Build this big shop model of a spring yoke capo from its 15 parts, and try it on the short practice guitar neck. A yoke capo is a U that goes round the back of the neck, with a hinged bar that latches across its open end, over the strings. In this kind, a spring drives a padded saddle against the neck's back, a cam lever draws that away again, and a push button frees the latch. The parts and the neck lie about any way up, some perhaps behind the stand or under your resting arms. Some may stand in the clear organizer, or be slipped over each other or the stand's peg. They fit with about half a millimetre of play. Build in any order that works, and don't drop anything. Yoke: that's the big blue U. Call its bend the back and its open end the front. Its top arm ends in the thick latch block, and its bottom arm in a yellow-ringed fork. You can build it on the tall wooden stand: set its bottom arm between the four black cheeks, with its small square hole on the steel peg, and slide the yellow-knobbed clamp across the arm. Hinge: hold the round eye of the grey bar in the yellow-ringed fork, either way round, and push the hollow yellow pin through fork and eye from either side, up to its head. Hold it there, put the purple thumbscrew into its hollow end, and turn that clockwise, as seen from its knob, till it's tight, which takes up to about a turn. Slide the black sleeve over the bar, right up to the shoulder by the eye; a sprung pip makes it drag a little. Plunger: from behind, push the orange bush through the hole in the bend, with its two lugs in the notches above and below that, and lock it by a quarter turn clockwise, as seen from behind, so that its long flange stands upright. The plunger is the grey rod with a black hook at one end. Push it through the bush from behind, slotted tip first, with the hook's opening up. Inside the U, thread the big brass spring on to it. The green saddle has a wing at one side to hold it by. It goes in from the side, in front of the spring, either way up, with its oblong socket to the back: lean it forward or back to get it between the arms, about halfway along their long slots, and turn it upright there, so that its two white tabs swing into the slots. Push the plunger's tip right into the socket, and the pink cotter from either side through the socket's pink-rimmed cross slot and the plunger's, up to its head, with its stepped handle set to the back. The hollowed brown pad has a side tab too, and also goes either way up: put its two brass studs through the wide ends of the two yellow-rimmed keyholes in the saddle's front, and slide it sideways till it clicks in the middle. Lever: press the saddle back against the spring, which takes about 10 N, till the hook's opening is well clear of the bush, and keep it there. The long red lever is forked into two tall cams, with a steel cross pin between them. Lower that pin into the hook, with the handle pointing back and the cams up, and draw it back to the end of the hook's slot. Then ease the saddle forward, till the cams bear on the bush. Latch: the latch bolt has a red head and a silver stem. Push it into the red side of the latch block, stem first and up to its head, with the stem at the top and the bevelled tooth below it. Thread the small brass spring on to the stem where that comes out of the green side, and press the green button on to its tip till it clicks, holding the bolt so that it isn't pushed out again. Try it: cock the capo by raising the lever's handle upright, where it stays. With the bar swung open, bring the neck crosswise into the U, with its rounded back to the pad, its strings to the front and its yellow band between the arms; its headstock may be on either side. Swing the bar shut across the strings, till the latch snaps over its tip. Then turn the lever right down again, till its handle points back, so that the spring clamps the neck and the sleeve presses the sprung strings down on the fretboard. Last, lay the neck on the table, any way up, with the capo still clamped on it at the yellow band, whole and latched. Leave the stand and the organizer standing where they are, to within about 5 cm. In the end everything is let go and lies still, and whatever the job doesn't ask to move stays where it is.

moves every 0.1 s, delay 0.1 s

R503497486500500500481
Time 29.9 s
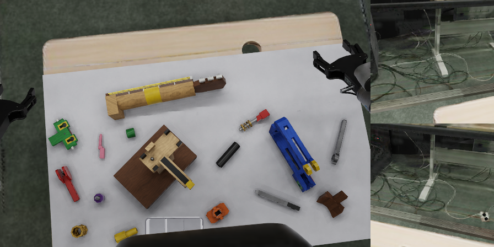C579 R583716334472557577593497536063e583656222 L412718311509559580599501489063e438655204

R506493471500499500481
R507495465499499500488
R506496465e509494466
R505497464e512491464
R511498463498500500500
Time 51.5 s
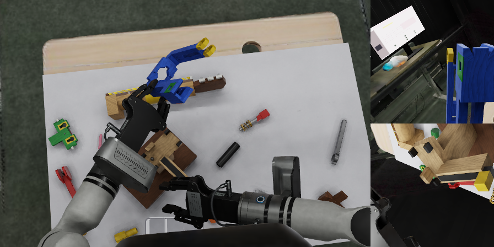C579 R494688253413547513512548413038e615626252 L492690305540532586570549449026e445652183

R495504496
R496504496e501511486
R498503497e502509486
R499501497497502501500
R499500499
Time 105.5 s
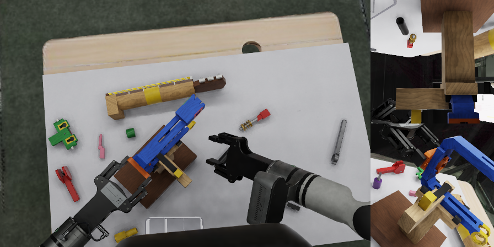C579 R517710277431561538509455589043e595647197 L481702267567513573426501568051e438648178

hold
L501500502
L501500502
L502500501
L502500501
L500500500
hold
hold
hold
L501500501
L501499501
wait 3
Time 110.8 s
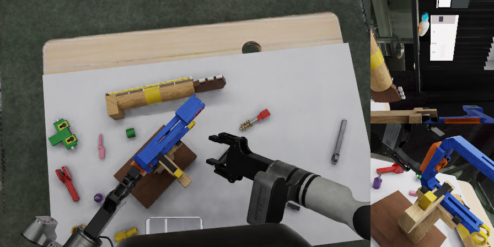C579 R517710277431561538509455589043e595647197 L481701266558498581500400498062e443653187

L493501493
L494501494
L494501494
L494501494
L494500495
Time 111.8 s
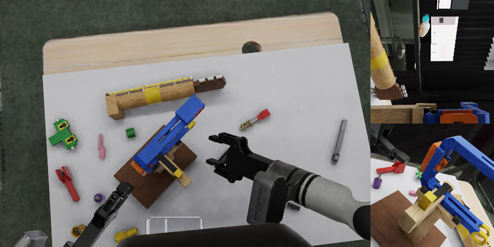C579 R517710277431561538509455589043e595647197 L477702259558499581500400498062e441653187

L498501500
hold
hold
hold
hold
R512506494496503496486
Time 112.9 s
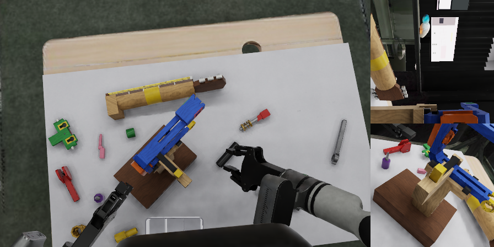C579 R528715272442573536512464593029e593646192 L476702259558499582500400498062e440653188

R521511489494504493500e504497497
R526513486492505491500e505496498
R523512487494503492500
R522512488494504493500
R527514486492506491500
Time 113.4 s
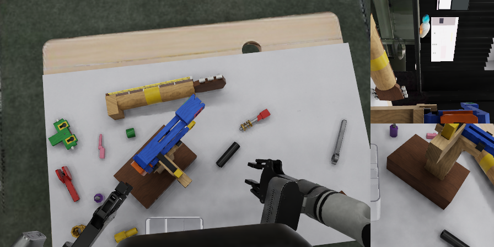C579 R540722266456584530516474595029e592645190 L476702259558499582500400498062e440653188

R521511489493504493500
R520510489493504493500e503500503
R526513486492506491500e503501503
R522511488494503492500
R522511488494504493500
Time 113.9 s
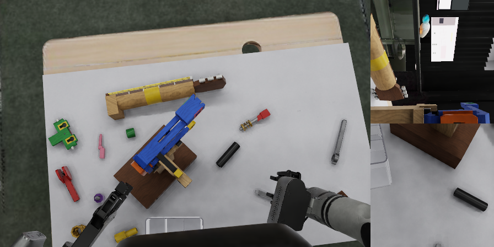C579 R552728259471593522522485596029e592645191 L476702259558499582500400498062e440653188

R526514486492506491500
R522512488493504492500
R520510490494504493500e506502508
R523511489493505493500e508501509
R523511488494503493500
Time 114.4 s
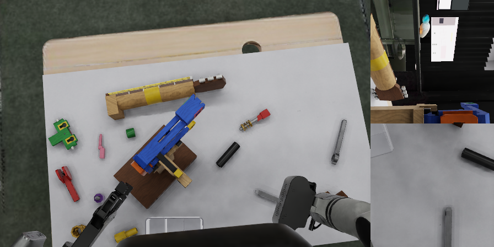C579 R563734253486598512530493595029e591647193 L476702259558499582500400498062e440653188

R512506494497502496500
R509505495497502497500
R511505495496503496500e507501508
R512505494496502496500e509500508
R510504496498500497500
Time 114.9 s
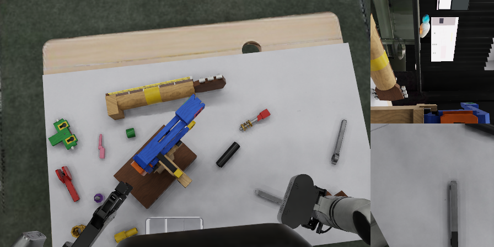C579 R570738249494600505534498594029e593647196 L476702259558499582500400498062e440653188

R508504496498501497500
R506503496498501498500
R504503497498501498500
R505503497498502498500e507499505
R505502497e508498505
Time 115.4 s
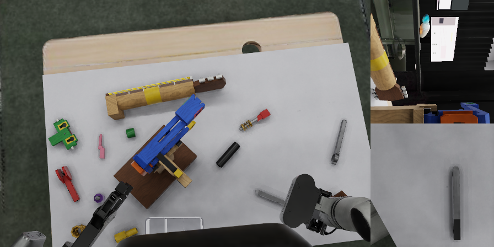C579 R574740247498600501536499593029e594648197 L476702259558499582500400498062e440653188

R506502498499500499500
R503501498
hold
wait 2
R487505505
R474511510
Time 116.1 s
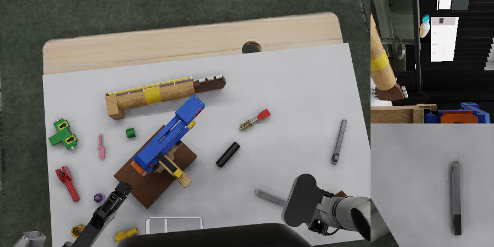C579 R575741247500600500537500593029e595648199 L476702259558499582500400498062e440653188

R465513513
R469513511
R474512510e493508520
R479510509e499505520
R488506507
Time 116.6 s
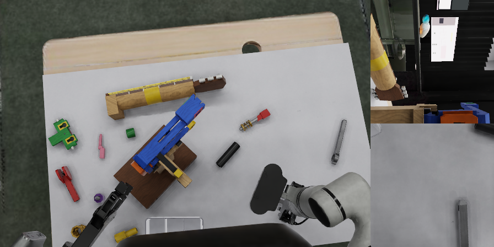C579 R561747252499600500538501593029e588653207 L476702259558499582500400498062e440653188

R493508504
R495510503e504501512
R495510502e508500514
R499506502
R500505501
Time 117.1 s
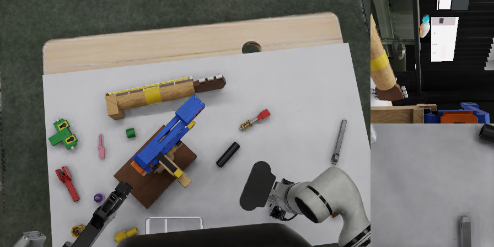C579 R558752253499600500537500593029e589654213 L476702259558499582500400498062e440653188

R500506501
R499506500e507499510
R498506501e509498512
R502506502
R501505501
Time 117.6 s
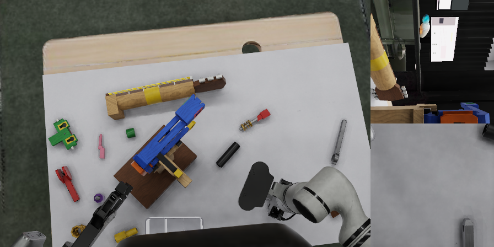C579 R557754253499600500537500593029e591654216 L476702259558499582500400498062e440653188

R500502500
Re503499504
hold
hold
hold
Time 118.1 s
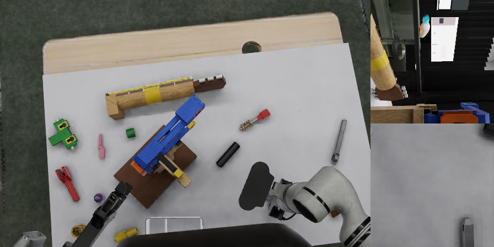C579 R558755253500600500537500593029e592653217 L476702259558499582500400498062e440653188

hold
R499500500500500500471
R499500500500500500471
R500500500500500500484
R500500500500500500492
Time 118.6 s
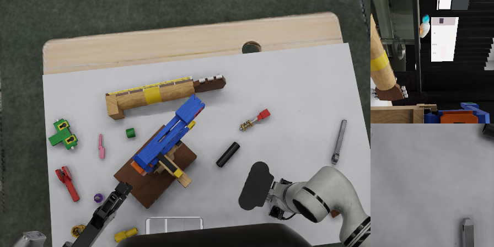C579 R558755253500600500537500593010e592653217 L476702259558499582500400498062e440653188

R499500500500500500492
R499500500500500500492
R500493500
R500486500
R501480499
R502477498
R503487499
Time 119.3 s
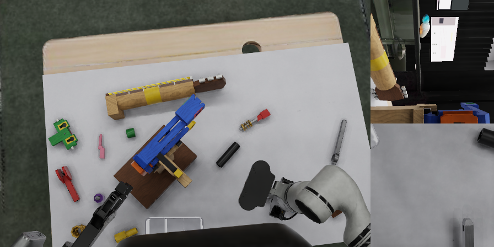C579 R557749254499600500537500593010e593653217 L476702259558499582500400498062e440653188

R503497499
R502500499
hold
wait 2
R503489502501492502492
R505479505502484504492
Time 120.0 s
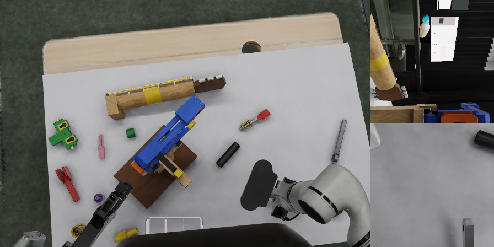C579 R557746254498600500535500594010e595652217 L476702259558499582500400498062e440653188

R509476507503482504492
R510475507503482504492
R508476508503482505492
R506478508503482505492
R503479508504483504492e518485502
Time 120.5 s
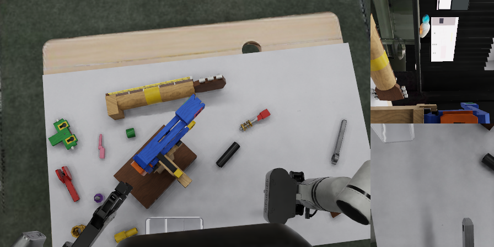C579 R560733257489599503502497600010e608644219 L476702259558499582500400498062e440653188

R501479508505483504492e516486500
R499480506504483505492
R500481506504482505492
R499481507506482504492
R499481507506483504492
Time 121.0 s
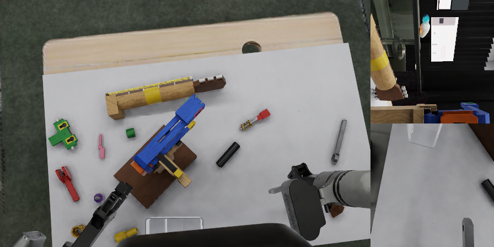C579 R559723260478597506469488594010e617635222 L476702259558499582500400498062e440653188

R498482507506483504492
R498482508507483504492e512483501
R496482507507483504492e511483499
R496483506507484504492
R496483506508484504492
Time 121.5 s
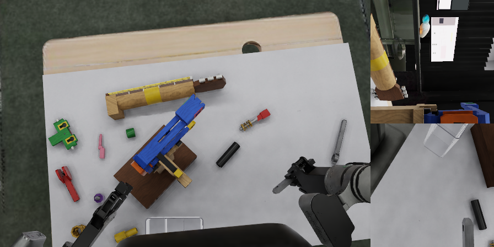C579 R557713263469595509442474577010e624626223 L476702259558499582500400498062e440653188

R495483507508484504492
R495483506508484504492
R495483507508484504492
R494484507509484504492
R494484507510484503492
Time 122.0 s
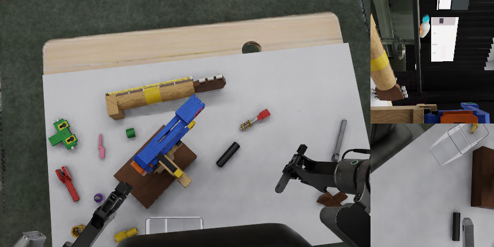C579 R554704266458590511424459550010e629616224 L476702259558499582500400498062e440653188

R494484507509485503492
R493484506509485504492
R493485507510486503492e503490498
R493486507511486503492e502493498
R490486506511485504492
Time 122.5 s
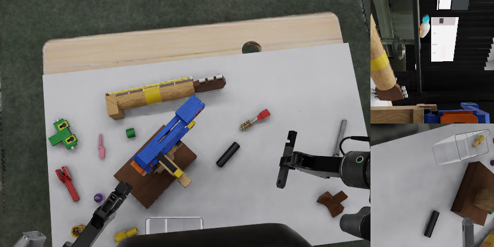C579 R550696270449585514417447517010e631609225 L476702259558499582500400498062e440653188

R491486506511487503492
R491486506511487503492
R490486506511486503492
R491487507512487503492
R489487507513487503492
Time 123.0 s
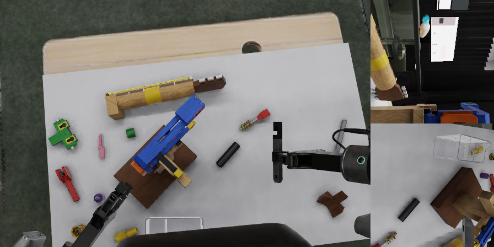C579 R545689272440579516420443482010e632606224 L476702259558499582500400498062e440653188

R489488505512488503492
R488487506512487503492
R488487506512488503492
R488488506513488503492
R493494503507493502492
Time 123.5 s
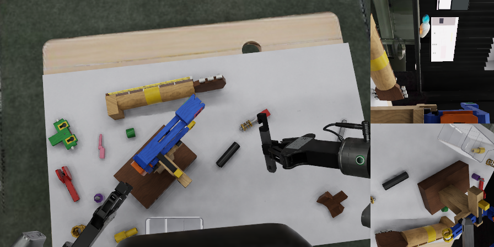C579 R539682275432571519431448449010e632608223 L476702259558499582500400498062e440653188

R498499501
hold
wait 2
R494495502507495501492
R488490504513490502492
R486488505514489503492
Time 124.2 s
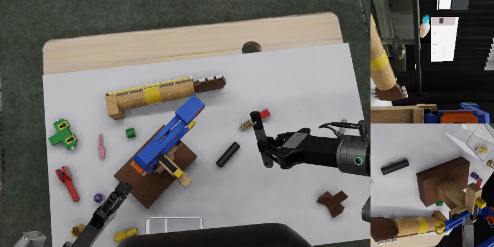C579 R536680276430568519438453437010e631610223 L476702259558499582500400498062e440653188

R486488505514489502492
R486490504514489502492
R484489504515489502492
R484490505514490503492
R484490505515489503492
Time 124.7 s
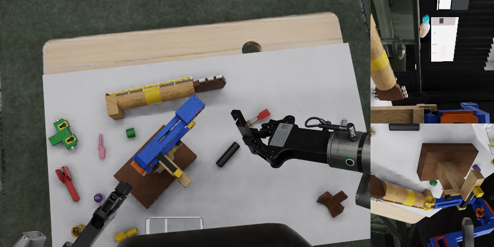C579 R529675279423560521455473415010e629616222 L476702259558499582500400498062e440653188

R484490505515490502492
R483490504515491502492
R482490504516491502492
R482490505516491502492
R482491506516492502492
